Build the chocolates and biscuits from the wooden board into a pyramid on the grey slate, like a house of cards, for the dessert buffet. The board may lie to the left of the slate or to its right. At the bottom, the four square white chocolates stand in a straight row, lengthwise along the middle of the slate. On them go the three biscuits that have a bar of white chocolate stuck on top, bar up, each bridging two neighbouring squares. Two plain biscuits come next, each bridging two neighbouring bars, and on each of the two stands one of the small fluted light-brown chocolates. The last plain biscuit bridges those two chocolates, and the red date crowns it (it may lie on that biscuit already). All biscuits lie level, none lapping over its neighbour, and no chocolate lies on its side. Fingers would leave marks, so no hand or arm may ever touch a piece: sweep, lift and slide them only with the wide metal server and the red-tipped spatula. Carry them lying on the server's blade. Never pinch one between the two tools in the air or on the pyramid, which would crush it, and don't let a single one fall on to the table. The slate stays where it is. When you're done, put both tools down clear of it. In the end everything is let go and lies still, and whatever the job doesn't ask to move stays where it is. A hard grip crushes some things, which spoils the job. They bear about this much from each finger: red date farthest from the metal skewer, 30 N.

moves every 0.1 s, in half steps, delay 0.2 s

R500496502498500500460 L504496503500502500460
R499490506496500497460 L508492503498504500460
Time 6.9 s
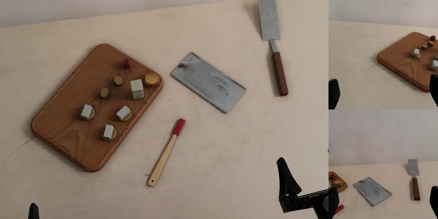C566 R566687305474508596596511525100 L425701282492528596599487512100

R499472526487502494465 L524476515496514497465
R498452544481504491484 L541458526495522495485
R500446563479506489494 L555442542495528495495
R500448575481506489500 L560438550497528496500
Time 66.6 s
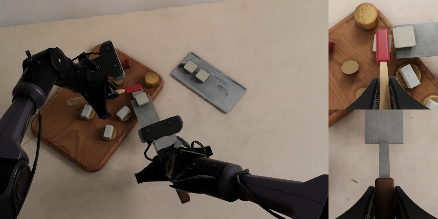C566 R501725314486593534593501536020 L470724356546586519534503406010

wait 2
R500494500 L500490498
R500490502 L500480498
R506482503 L506462499500498500490
R512478504500498498490 L510450499
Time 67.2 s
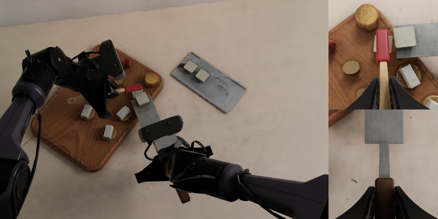C566 R501724314486593534593501535020 L470723356546586519534503406010

R541480513500492498490 L533452496500490498490
R566486523500488498490 L557462494501486496490
R558496520500490498490 L553478493499488496490
R560504520500486498490 L559492496501488496490
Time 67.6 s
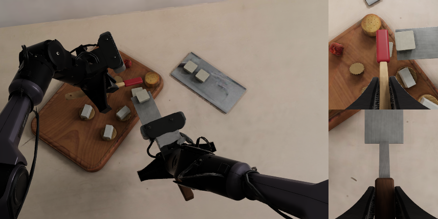C566 R506720315485593534592501539020 L473715355546586521538502408010

R564506523500484500490 L563498500503484496490
R577508528500480500490 L573500500504480497490
R556508522500484500490 L555502497504486497490
R554506521502484500490 L555506497503486496490
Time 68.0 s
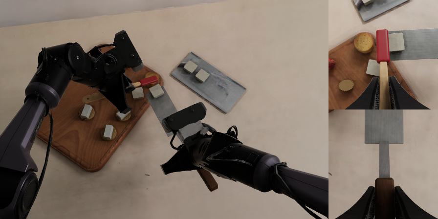C566 R517720319483593532589500546020 L483713355546585525546501411010

R561504526502484500490 L561506498503484496490
R576506532502482500490 L571506497503480496490
R555506524502486500490 L559508498503484496490
R555506526502484500490 L559508500503484496490
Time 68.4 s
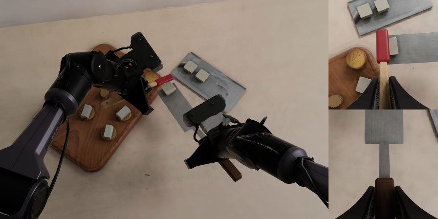C566 R528720323481594530584500554020 L493713353545584529553502415010

R563504531502484502490 L564510501504482497490
R576504536502482500490 L575512500504480497490
R555504524502486500490 L560510502504486497490
R556506522502486500490 L560508502503486496490
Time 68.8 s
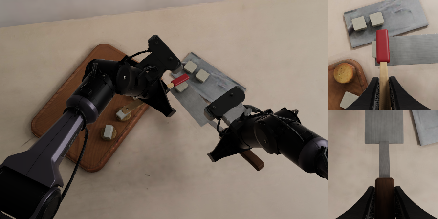C566 R538720328478593528579500561020 L503713352543583535561502421010

R565508525500486500490 L566508505504484497490
R579508531498482498490 L578508502505480495490
R556510522498486498490 L563508500504486497490
R551516523498486500490 L563524500504486497490
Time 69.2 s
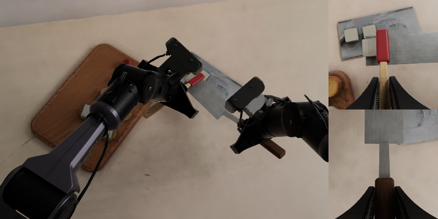C566 R549720333476593528573499568020 L513714352541583539567502426010

R559524528498486500490 L566538503504484497490
R568528533498484500490 L576548504505482495490
R551522525498488500490 L558538502504488497490
R532526516498492502490 L542542502504492497490
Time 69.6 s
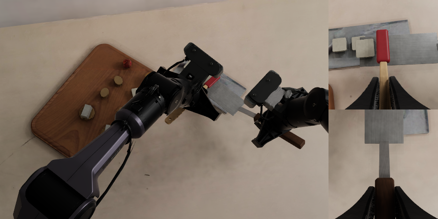C566 R558722338474593526567498574020 L523718351538582544574502433010

R519530509 L527544506504496497490
R515532506496498501490 L526548505504496497490
R513528506 L522546503
R513524508 L520542501
